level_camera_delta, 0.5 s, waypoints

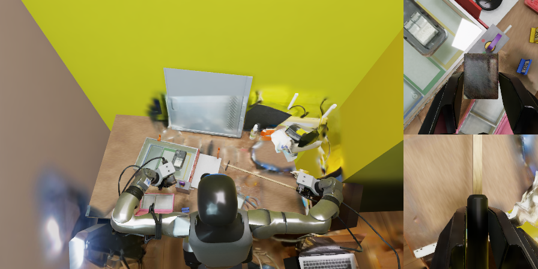R 406 1045 315, -38 91 17, 41 1 91, 18. L -165 1013 354, 45 87 20, 45 -2 -89, 36. Camera 1156, -2 87 50, 100 2 0

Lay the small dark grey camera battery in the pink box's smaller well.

R500500500500500500482 L408555452502541501464
